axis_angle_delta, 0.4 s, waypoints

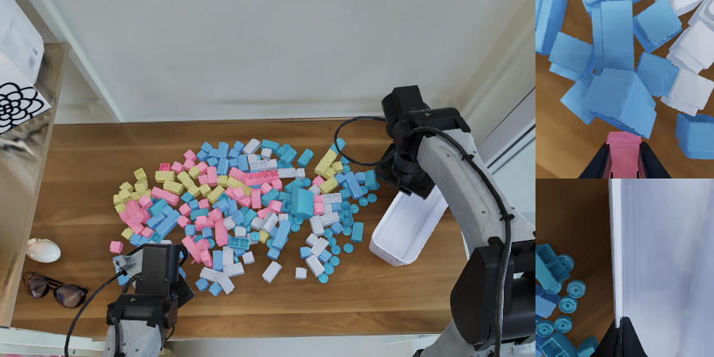R 354 -244 109, 5 -21 -98, -64 -75 13, 1. L 197 244 23, 28 19 -94, 55 -84 0, 18. Camera 58 39 865, 40 -2 -92, -7 -100 -1

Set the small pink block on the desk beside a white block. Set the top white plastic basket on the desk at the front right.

right position: 0.8 0.1 5.3; rotation: 0.99 -0.12 -0.04 2.4; gripper: 0.0
left position: -0.3 -0.7 2.8; rotation: -0.45 -0.87 -0.21 1.0; gripper: 0.4
